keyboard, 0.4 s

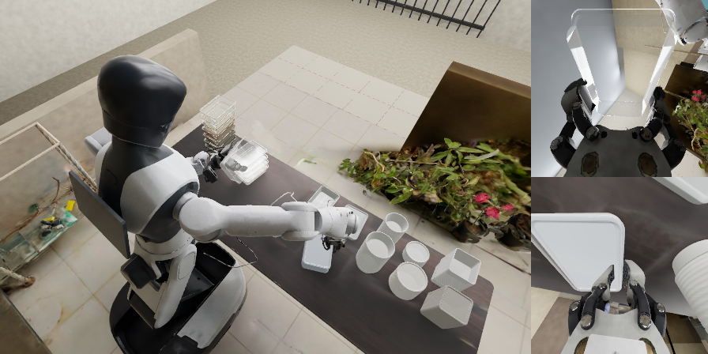R 301 1207 492, 0 100 0, 97 0 -23, 14. L -112 884 746, 72 -58 -39, 51 82 -27, 102. Camera 1263, 0 80 59, 100 0 0

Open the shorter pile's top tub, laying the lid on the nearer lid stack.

R> r1 s1 x2 L> x41
